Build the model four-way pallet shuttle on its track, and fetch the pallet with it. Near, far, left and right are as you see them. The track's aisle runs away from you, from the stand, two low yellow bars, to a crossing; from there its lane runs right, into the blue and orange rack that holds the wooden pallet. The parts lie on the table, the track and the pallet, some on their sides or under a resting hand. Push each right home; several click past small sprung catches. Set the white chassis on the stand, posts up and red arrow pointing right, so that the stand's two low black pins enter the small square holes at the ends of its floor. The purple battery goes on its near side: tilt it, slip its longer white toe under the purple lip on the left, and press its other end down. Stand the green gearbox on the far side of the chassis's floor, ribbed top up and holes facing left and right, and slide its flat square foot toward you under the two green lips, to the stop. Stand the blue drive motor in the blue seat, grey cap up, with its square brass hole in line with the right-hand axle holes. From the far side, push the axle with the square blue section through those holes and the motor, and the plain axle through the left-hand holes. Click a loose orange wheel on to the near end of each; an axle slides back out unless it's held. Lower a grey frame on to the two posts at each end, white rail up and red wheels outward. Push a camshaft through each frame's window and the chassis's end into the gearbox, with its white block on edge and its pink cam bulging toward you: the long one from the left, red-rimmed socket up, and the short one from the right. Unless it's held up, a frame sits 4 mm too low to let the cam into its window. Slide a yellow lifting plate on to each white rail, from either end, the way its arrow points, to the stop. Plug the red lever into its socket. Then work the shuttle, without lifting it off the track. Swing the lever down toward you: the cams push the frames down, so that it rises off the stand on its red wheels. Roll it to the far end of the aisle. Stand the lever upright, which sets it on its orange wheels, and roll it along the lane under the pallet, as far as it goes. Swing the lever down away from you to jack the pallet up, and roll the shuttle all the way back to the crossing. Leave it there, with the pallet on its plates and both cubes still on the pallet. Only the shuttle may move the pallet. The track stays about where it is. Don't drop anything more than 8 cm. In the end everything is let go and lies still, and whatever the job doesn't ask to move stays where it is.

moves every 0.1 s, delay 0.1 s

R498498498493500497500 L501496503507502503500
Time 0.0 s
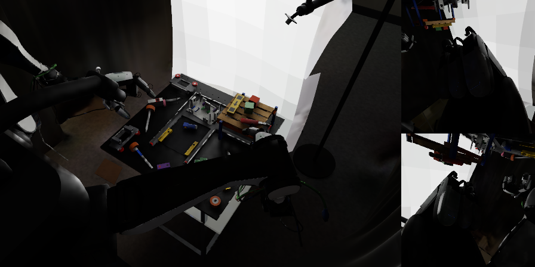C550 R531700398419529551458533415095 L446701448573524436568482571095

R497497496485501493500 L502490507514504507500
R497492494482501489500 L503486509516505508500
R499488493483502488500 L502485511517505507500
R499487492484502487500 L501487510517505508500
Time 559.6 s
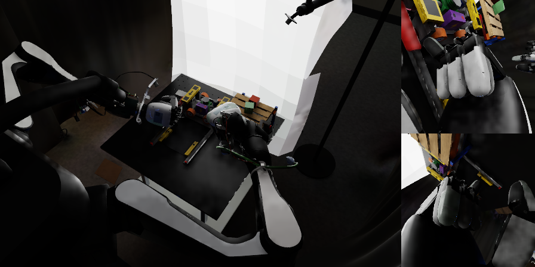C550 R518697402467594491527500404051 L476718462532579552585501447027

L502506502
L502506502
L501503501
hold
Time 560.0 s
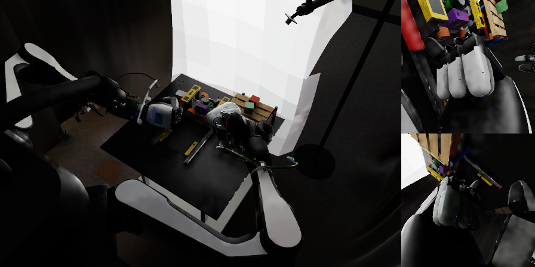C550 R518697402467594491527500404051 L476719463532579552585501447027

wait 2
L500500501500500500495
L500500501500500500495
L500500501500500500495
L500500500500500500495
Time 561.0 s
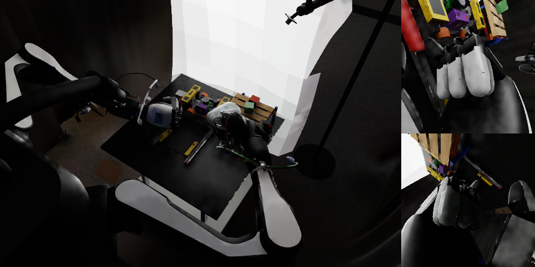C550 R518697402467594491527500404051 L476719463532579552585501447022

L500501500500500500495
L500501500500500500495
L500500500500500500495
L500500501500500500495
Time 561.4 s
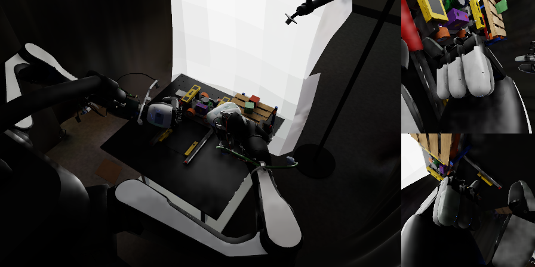C550 R518697402467594491527500404051 L476719463533579552584500447016

L500501501500500501495
L500500501500499500495
L500500500500500500495
L499500500500500500495
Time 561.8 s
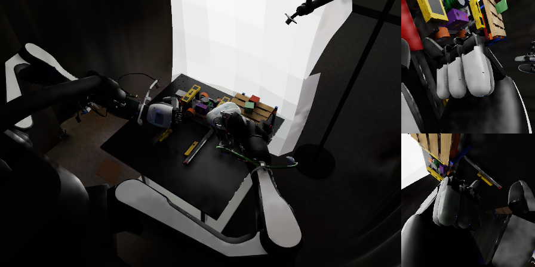C550 R518697402467594491527500404051 L476719463533579552585500447016

L500500500500500500495
L500500500500500500507
hold
hold
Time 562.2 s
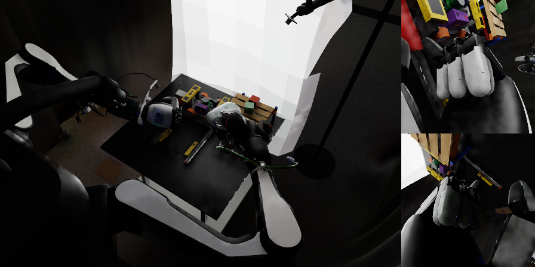C550 R518697402467594491527500404051 L476719463533579552585500447015

hold
L500497500
L500494501
L499493502
L499492502501499501500
L499490503
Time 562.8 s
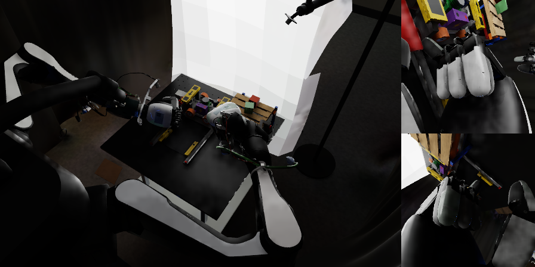C550 R518697402467594491527500404051 L476719462531580551585501447015

L499490504
L500488505
L501486505
L501486506
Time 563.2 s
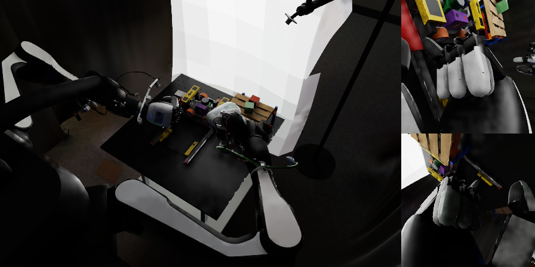C550 R518697402467594491527500404051 L476717462529581550585502447015

L502485506503500498500
L502485507503500498500
L502486506
L502485507502500498500
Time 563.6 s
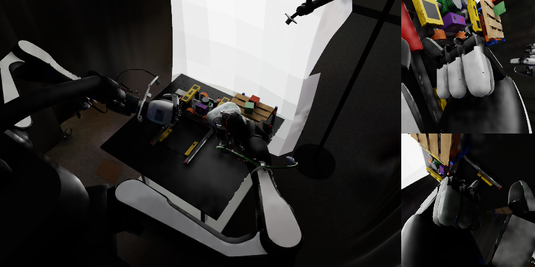C550 R518697402467594491527500404051 L476715462530581551585502447015

L502485507
L502485508503501498500
L502485508503501498500
L503485509503500498500
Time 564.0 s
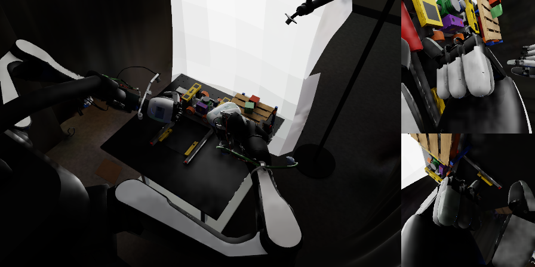C550 R518697402467594491527500404051 L477713463530582550585501447015

L503485509504500498500
L503486510503500498500
L503485510503500498500
L503485511503500498500
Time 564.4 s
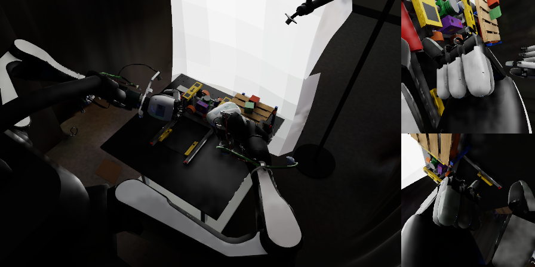C550 R518697402467594491527500404051 L478711464529582550585502447015

L503485511502500498500
L504485511501500499500
L504485511501499499500
L506484511499499500500
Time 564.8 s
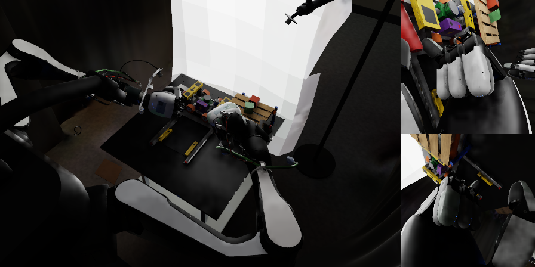C550 R518697402467594491527500404051 L478710466528583548585502447015

L507485511497500501500
L507484512499500500500
L506485513498500501500
L507486512495500503500
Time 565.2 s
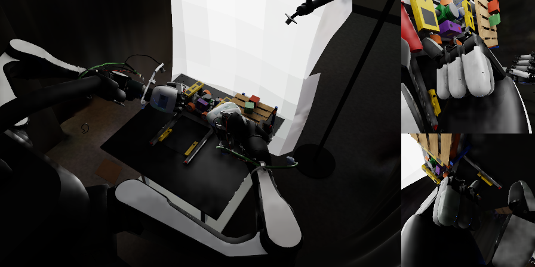C550 R518697402467594491527500404051 L479708467523589540585502447015

L507486512496500503500
L508487513496500503500
L508488513495500503500
L508489513496499502500
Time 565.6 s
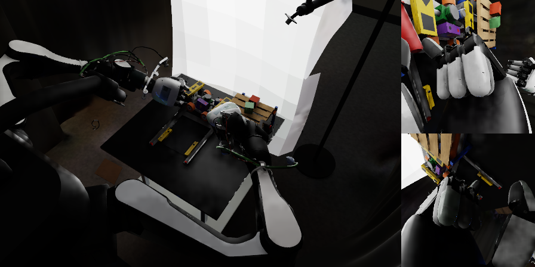C550 R518697402467594491527500404051 L480706469516595528584502446015

L500500500500500500500
L500500500500500500500
L500499502
L502497503
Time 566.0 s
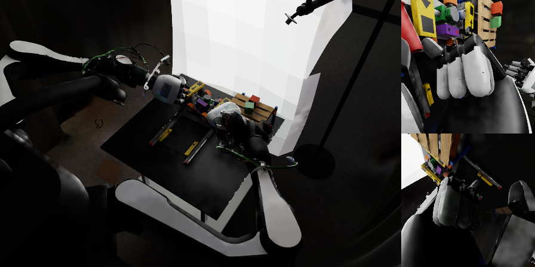C550 R518697402467594491527500404051 L480706469515595526584502445015

L501498502
L501498502
L500498500
L499498498
L499498497
L497499496
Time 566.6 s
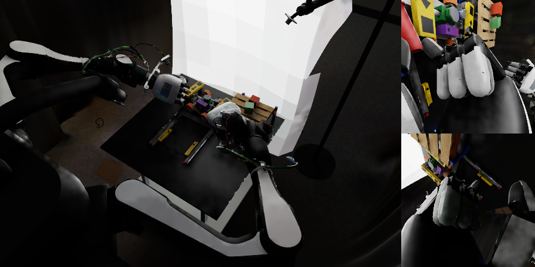C550 R518697402467594491527500404051 L479706469515595526584502446015

L497499495
L497498495
L497499494
L497499494
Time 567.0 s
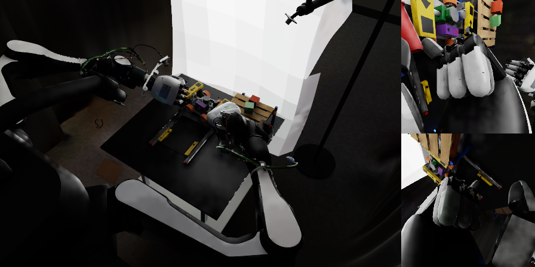C550 R518697402467594491527500404051 L478706467515595527584502446015

L498500494
L499502495
L499503495
L499503495
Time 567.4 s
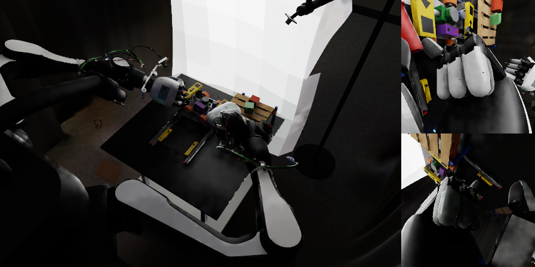C550 R518697402467594491527500404051 L478706466515595527585502447015

L500504495
L500505496
L500506497
L500507496
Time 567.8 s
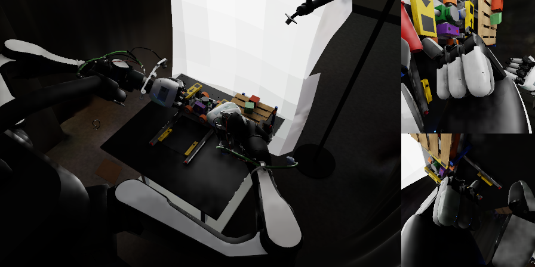C550 R518697402467594491527500404051 L477707466515595528585502447015

L501507496
L501507496
L501506496
L501505495
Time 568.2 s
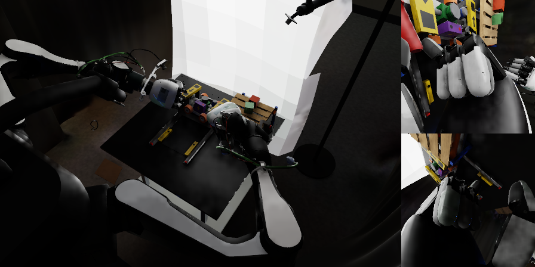C550 R518697402467594491527500404051 L477708466516595528585502447015

L501504495
L501504495
L501504495
L501504495
L501504495
L501504495
L500500500500500500500
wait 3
L501499499
L503498498
L504498497
L505498496
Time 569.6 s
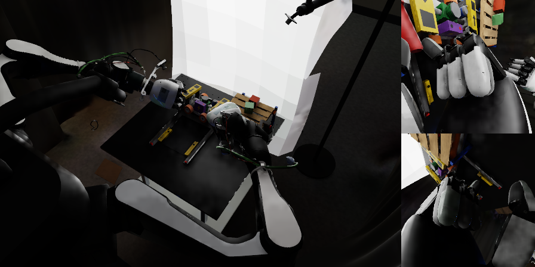C550 R518697402467594491527500404051 L477708466515595528585502448015

L506498496
L506498495
L507499493
L508499492
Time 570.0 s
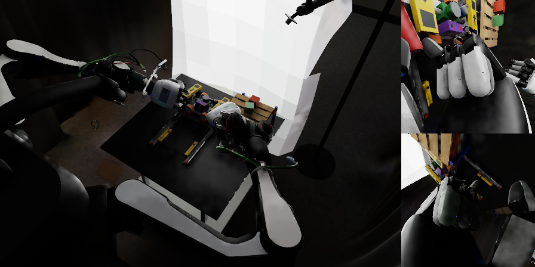C550 R518697402467594491527500404051 L478708466515595529586503449015

L509499491
L509499490
L508499490
L507499490498503499500
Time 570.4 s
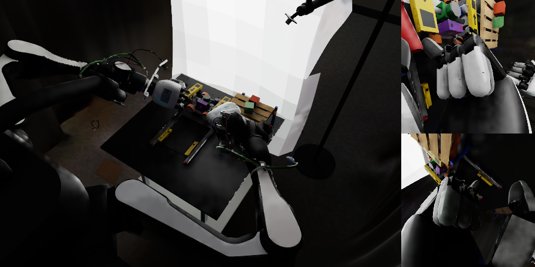C550 R518697402467594491527500404051 L479708466514594530586503449015

L506498490499503499500
L505494497
L505494498
L505494498
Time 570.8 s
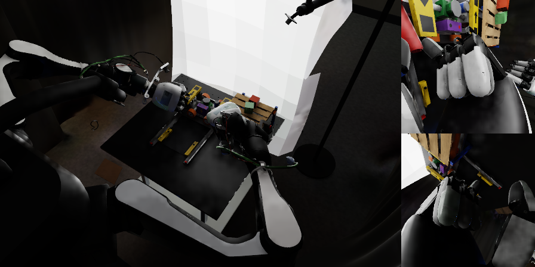C550 R518697402467594491527500404051 L479710464513595528585503448015

L505494498
L505494498
L505494498
L504494499
L502496500
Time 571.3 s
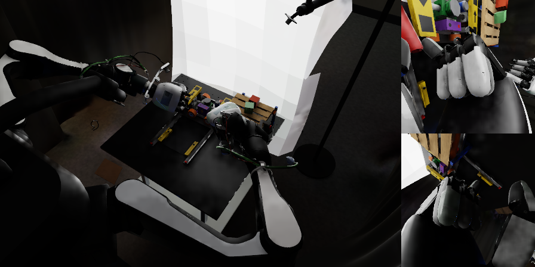C550 R518697402467594491527500404051 L480709463514595527585503447015

L501497502
L500498502
L500498502
L500498502
L500498502
L500498502
L500498502
L500498502
L500498502
L499498502
L499499502
L499499502
L499499502
L499499502
L499500502500499500517
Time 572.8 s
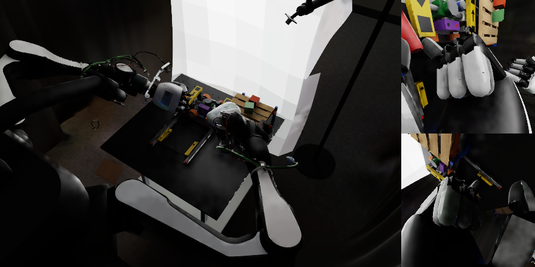C550 R518697402467594491527500404051 L480709463515595528585502447015

L498501501500499500517
L498502501500499500511
L496504502499499501508
L491503500499499502506
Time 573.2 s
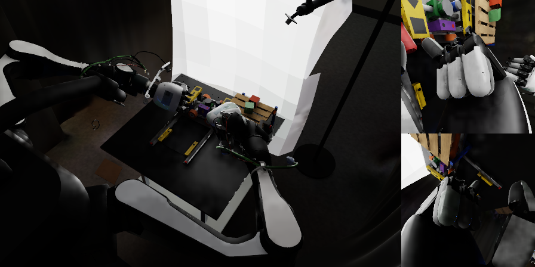C550 R518697402467594491527500404051 L481708462517594528584501446022

L488503497499498502505
L487503497500498501505
L489503500
L488505502499498502500
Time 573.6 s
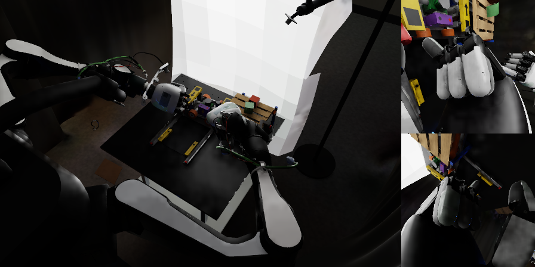C550 R518697402467594491527500404051 L480707459518594528583500445023

L488505502499498502500
L487506501499498502500
L487506500499498502500
L488506500499498502500
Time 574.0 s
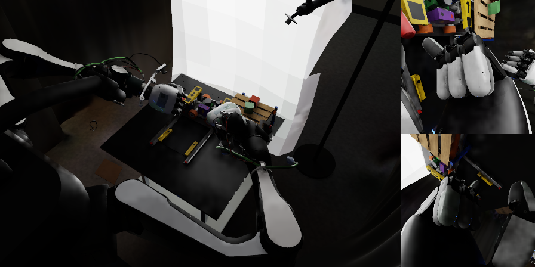C550 R518697402467594491527500404051 L477707458518594528583500445023

L491506502500498502500
L493505503500498502500
L494505504499498502500
L494505504499498502500
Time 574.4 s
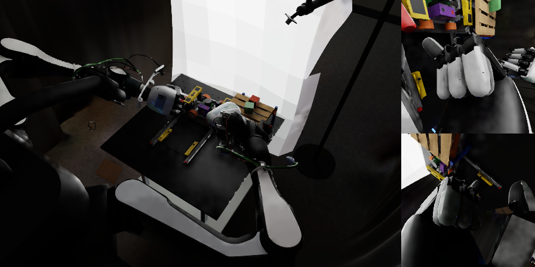C550 R518697402467594491527500404051 L477707457518594528583500445023

L494504505500498502500
L494504505500497502500
L494504505499497502500
L495504504
L495504504
L495505504
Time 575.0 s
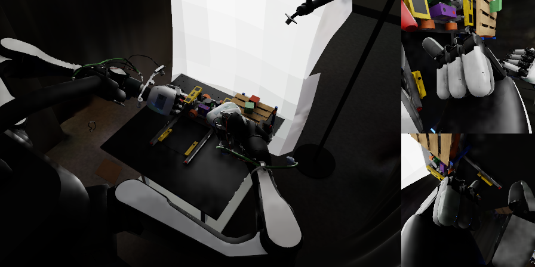C550 R518697402467594491527500404051 L476708457517595527584500445024

L494505504
L494505504
L495504505
L495504504
L495504504
L495504504
L495504504
L495505504
L495505504
L495504504
L494504505
L494504505
L495505504
L495504505
L495504504
L494507505499499499495
L493511506498499496495
L491514505495498495500
L491514506495498497500
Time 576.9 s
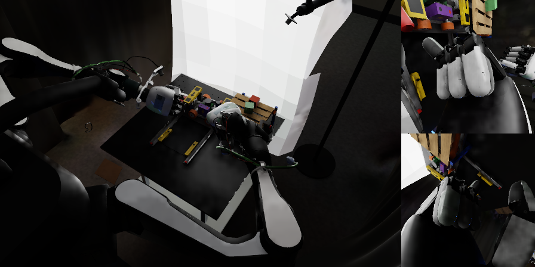C550 R518697402467594491527500404051 L476709458524593526583494445023

L492513506496499497489
L493513506497499496489
L493514506496498495492
L493514505495499496500
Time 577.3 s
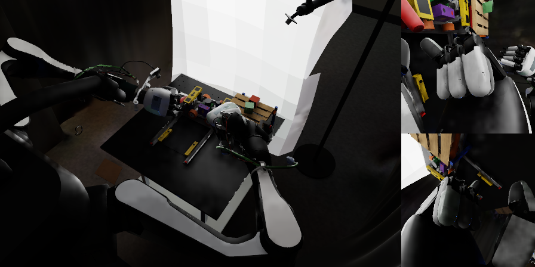C550 R518697402467594491527500404051 L475711459533592523582485445014

L493514505495499496494
L494513506497499496494
L494514506496499496500
L495512505497500497500
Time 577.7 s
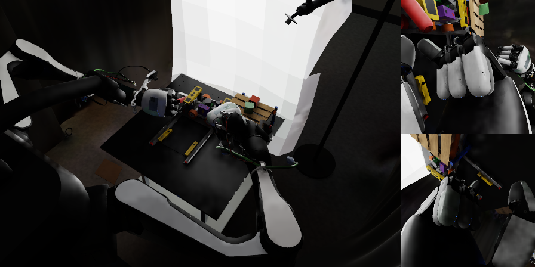C550 R518697402467594491527500404051 L475714459540590518580475445004

L496511507498500498496
L497510509498499498500
L497510509498499498500
L498509509498499499500
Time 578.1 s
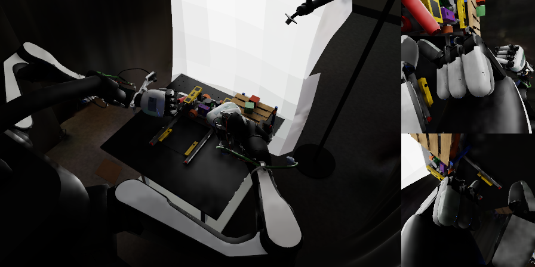C550 R518697402467594491527500404051 L475716461546588515578469445000

L500507509498499499500
L500506510
L499503508
L498501507
